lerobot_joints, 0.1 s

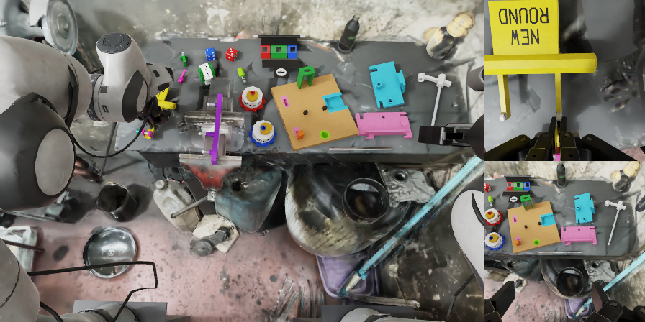R joints -3 -64 -6 -162 -3 127 -8, 352 -357 402, 50 -2 -87, 1 -100 2, 88. L joints -5 26 0 -125 0 152 8, 563 260 35, 2 0 -100, -23 -97 0, 6. Camera 72 -2 922, 39 0 -92, 2 -100 1
{"right_j1.pos": -3.4, "right_j2.pos": -64.1, "right_j3.pos": -6.2, "right_j4.pos": -161.6, "right_j5.pos": -3.3, "right_j6.pos": 126.9, "right_j7.pos": -8.0, "right_grip.pos": 100, "left_j1.pos": -4.7, "left_j2.pos": 26.0, "left_j3.pos": 0.1, "left_j4.pos": -124.8, "left_j5.pos": -0.2, "left_j6.pos": 151.6, "left_j7.pos": 8.2, "left_grip.pos": 7}

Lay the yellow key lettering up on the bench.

{"right_j1.pos": -3.4, "right_j2.pos": -64.1, "right_j3.pos": -6.2, "right_j4.pos": -161.6, "right_j5.pos": -3.3, "right_j6.pos": 126.9, "right_j7.pos": -8.0, "right_grip.pos": 100, "left_j1.pos": -4.6, "left_j2.pos": 25.8, "left_j3.pos": 0.2, "left_j4.pos": -124.3, "left_j5.pos": -0.2, "left_j6.pos": 149.5, "left_j7.pos": 8.2, "left_grip.pos": 0}
